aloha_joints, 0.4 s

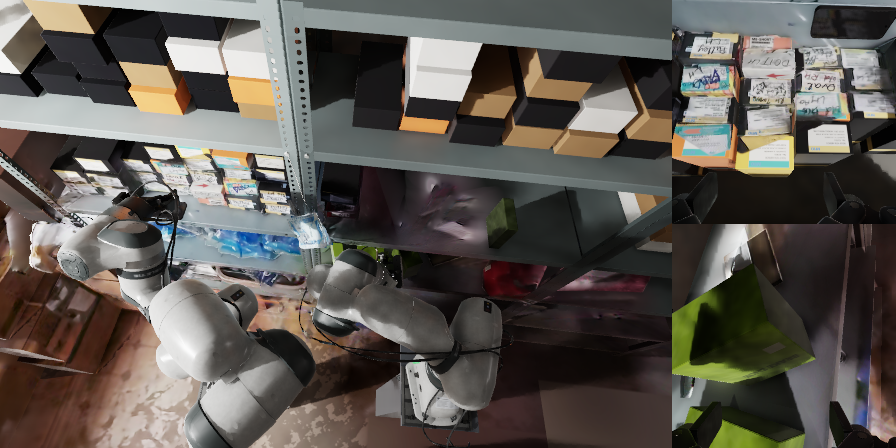R joints 75 74 -19 -118 105 195 51, 406 -196 114, 41 -42 -81, -91 -13 -40, 89. L joints 50 -58 -1 -168 -67 134 -92, 348 522 685, 85 0 -52, 0 100 0, 89. Camera -181 19 1520, 49 2 -87, 7 -100 2
[0.874, -1.004, -0.022, -2.929, -1.164, 2.345, -1.609, 1.00, 1.308, 1.285, -0.340, -2.064, 1.824, 3.403, 0.883, 1.00]

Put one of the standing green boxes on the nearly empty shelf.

[0.874, -1.004, -0.022, -2.929, -1.164, 2.345, -1.609, 1.00, 1.335, 1.395, -0.379, -1.942, 1.703, 3.491, 0.781, 1.00]
